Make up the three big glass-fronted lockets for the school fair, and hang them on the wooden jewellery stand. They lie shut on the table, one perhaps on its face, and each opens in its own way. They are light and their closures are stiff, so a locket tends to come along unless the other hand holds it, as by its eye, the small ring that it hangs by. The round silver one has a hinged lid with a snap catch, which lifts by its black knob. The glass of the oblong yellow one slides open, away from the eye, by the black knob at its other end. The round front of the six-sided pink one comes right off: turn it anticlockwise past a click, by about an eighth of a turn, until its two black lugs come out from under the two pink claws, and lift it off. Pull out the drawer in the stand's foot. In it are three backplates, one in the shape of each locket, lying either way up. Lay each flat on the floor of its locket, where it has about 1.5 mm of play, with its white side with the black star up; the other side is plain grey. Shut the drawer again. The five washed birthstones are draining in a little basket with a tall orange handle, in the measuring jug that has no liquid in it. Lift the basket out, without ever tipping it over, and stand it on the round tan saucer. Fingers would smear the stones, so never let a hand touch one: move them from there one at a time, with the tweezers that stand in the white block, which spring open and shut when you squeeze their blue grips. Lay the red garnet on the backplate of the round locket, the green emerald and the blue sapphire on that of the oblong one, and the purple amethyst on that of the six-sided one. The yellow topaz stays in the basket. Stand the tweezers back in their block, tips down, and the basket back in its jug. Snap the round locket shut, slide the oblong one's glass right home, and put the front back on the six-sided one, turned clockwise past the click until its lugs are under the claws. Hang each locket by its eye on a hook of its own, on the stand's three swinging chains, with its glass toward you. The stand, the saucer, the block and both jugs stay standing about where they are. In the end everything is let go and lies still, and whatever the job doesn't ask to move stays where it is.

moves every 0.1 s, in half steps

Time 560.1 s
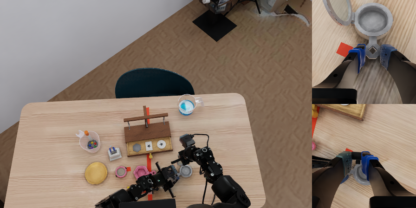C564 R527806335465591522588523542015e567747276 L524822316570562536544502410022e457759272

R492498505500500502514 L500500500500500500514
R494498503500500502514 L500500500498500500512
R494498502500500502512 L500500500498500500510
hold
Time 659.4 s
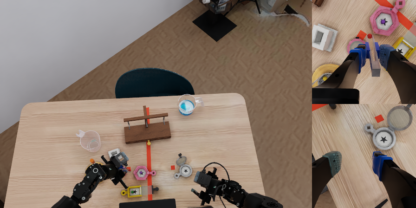C564 R539799303440576527544503590045e585719264 L466796317535589530564500423020e419742259

R542484499498522500500 L565496509502514498490
R554482498498526498500 L588494507502518494490
R539490495498516498500 L559492509504512496490
R517498493 L558494507504512498490
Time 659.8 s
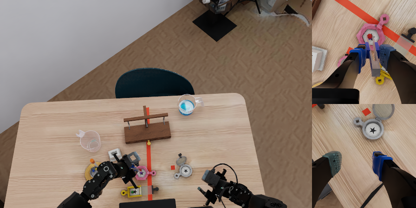C564 R546796303444576534555503584045e586714263 L478795317539588527557500418020e424747264

R504502496 L566498507502514500490
R500502496 L586496507502516496490
L555496509502510496490
L555496509502510496490
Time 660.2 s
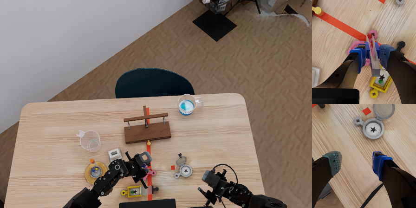C564 R546796303444576534555503584045e586714263 L489795318542587524550500414020e430751268

L564498507502514500490
L586494505504518498490
L560492507504512496490
L558494507502512496490
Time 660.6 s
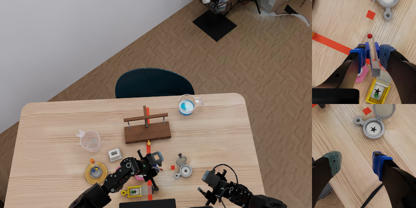C564 R546796303444576534555503583045e586714263 L501795318545586522543500410020e437753272

L564498507502514498490
L584494507504518498490e566512529
L560492507504512498490e547508520
L560492505502510496490
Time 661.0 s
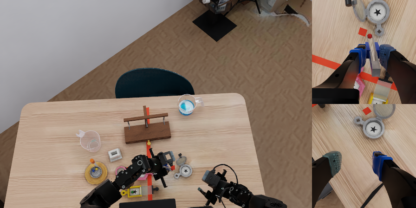C564 R546796303444576534555503583045e586714263 L512795319548586518536500407020e446755277

L560496505502512498490
L564494505502514498490
L556492507504512498490
L540494507504508498490
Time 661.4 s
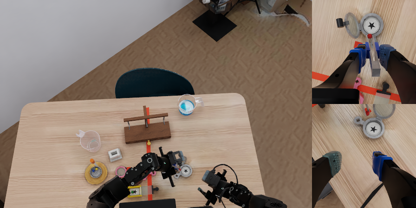C564 R546796303444576534555503583045e586714263 L522795319549586515529500404020e453755281

L530502504504508498490
L522510504502506500490
L518512503e506490521
L518508503e504488520
